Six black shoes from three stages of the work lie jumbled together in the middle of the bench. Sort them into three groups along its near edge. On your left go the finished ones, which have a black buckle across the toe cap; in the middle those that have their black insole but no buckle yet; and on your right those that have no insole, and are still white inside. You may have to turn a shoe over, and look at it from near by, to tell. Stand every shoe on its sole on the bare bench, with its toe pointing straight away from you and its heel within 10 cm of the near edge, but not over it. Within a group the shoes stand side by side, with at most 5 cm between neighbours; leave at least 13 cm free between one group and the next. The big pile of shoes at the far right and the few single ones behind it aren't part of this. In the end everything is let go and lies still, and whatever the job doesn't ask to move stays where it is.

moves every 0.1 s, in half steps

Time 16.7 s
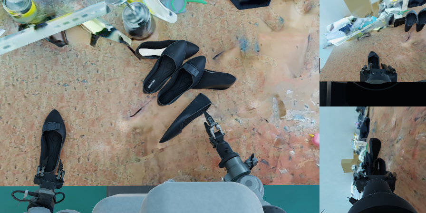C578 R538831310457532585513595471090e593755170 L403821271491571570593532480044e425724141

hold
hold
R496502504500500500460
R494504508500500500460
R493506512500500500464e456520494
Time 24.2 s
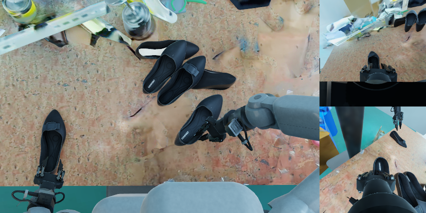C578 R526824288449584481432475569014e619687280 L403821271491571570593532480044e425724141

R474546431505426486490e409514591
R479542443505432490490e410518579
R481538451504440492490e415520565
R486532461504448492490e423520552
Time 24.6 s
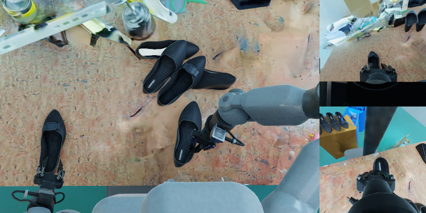C578 R522832276468588464407479531014e603690294 L403821271491571570593532480044e425724141

R486526471504456494490e434518542
R487520479504466496490e448514531
R489516487504476498490e461512520
R494510492502486500490e477508511
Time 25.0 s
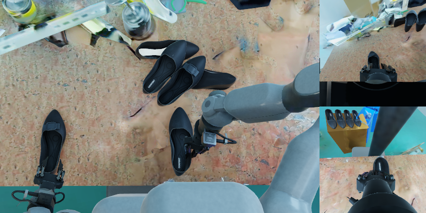C578 R520836271479589461402482511014e594693299 L403821271491571570593532480044e425724141

R498504498500494500490e490504505
hold
hold
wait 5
R498512502
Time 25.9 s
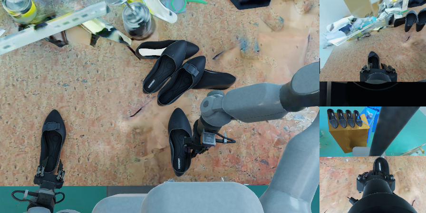C578 R520836271480590460402482509014e593693300 L403821271491571570593532480044e425724141

R498524504500498498490
R498520502
R498518502
R498520502498498500490
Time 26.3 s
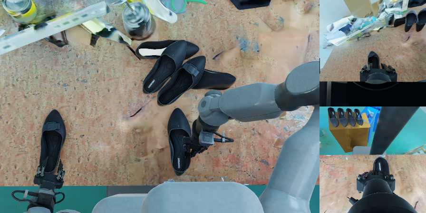C578 R520840271481590460402483508014e591696301 L403821271491571570593532480044e425724141

R498514500498498500520
R498506500500500500520
R498500500500500500517
R500500500500500500505
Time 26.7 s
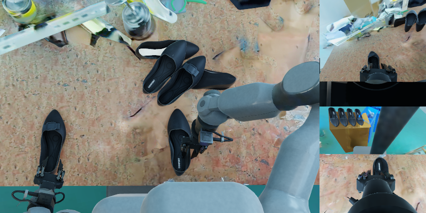C578 R520841271481589459402483507032e590697301 L403821271491571570593532480044e425724141

hold
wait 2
R502476506
R505450510
R507430518502500500511
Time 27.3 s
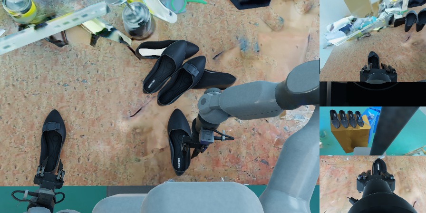C578 R520835272482589459402483507034e591692301 L403821271491571570593532480044e425724141

R507424520502500500511
R507420518502502500508
R507416518
R505446514
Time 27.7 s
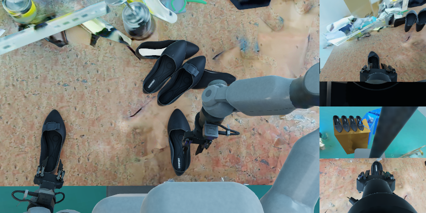C578 R521821274481589459402483507043e595681298 L403821271491571570593532480044e425724141

R503480510
hold
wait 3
L508504506e498506502
L531514520502504494500e497524510
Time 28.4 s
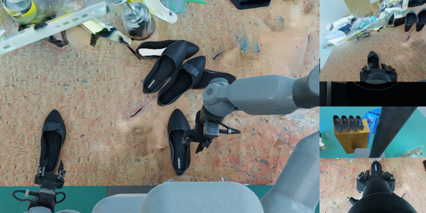C578 R522819275481590460402483507043e596680297 L404822272491571570593531480044e424726142

L565528545503506486500e495550524
L596538567503510480500e492576538
L629540589505516476500e491594555
L654534606507520476500e488606573
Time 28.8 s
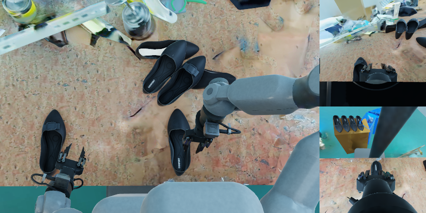C578 R522819275481590460402483507043e596680297 L425829286507570571595518473044e423740151

L677526614507526476500e487610589
L695514617507532478500e486610607
L701502613507536482500e487604621
L700490603507540486500e485592633
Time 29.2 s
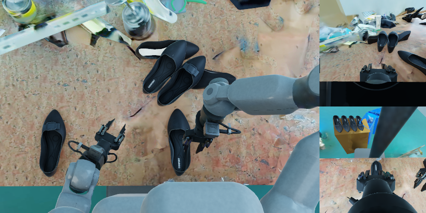C578 R522819275481590460402483507043e596680297 L465832309533564569588506452044e420761172

L689482592508544494500e484578641
L670478577508544500500e484562643
L648478562508540504500e485546637
L619482548509536510500e485530627
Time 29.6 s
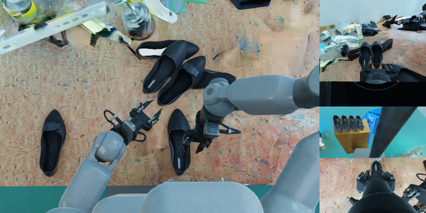C578 R522819275481590460402483507043e596680297 L498828323552561560570509430044e418773199

L594488537509532512500e486518615
L568492530507526512500e489508595
L543498522505518512500e492504573
L523498513502510508500e494500544
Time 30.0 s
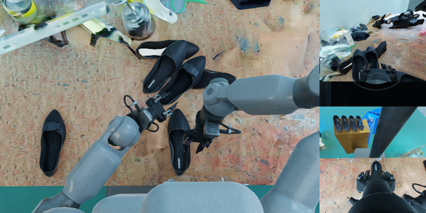C578 R522819275481590460402483507043e596680297 L511826328557562554558517420044e416775216

L510500503e497500518
hold
hold
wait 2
L515520517
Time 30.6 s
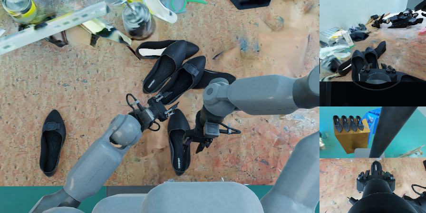C578 R522819275481590460402483507043e596680297 L512827329557563553556517419044e416775219

L532538534
L528534529
L526534527
L532540532
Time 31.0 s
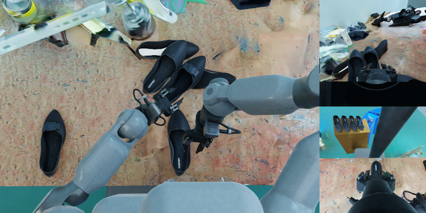C578 R522819275481590460402483507043e596680297 L518834335557563553556517419044e422777224

L538538532
L527536527500500498500
L515520515500500498460
L504510504500500500460
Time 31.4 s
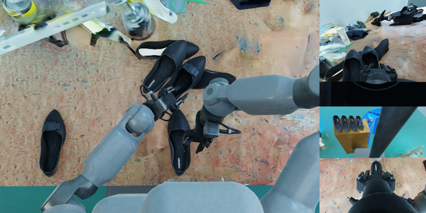C578 R522819275481590460402483507043e596680297 L522839339557562553556517419023e427779228

L502498502500500500468
L502500500500500500487
L502500500500500500495
L502500500500500500495
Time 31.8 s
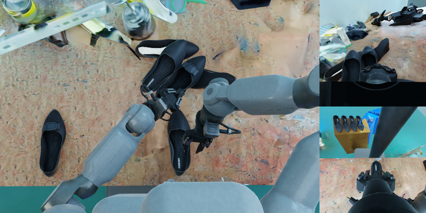C578 R522819275481590460402483507043e596680297 L522839340557563553556517419006e427779228

L502500500500500500495
L502464500
L502428500
L506390504
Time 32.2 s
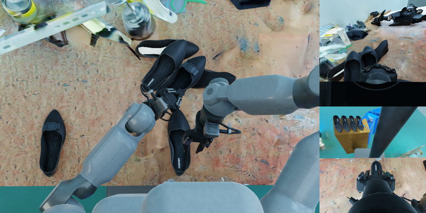C578 R522819275481590460402483507043e596680297 L522833338556565552556516419006e426778229

L507374510
L507414510
L504458508
L500492500
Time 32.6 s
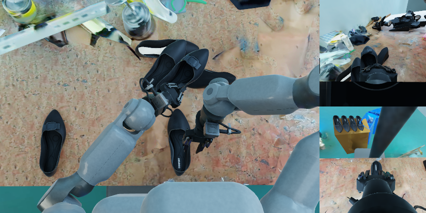C578 R522819275481590460402483507043e596680297 L523820339557563553556517419006e425778231

L500494500
L502494500
L502494500
L502496500
hold
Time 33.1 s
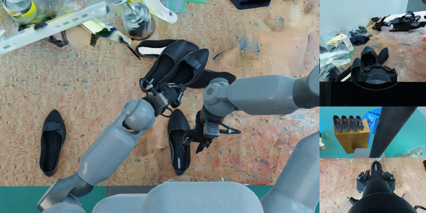C578 R522819275481590460402483507043e596680297 L523819339557563553556517419006e424778230

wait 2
L494500498e496500496
L478506493500496498496e479496485
L455512484502490496496e458490470
L433520476502486496496e437482455
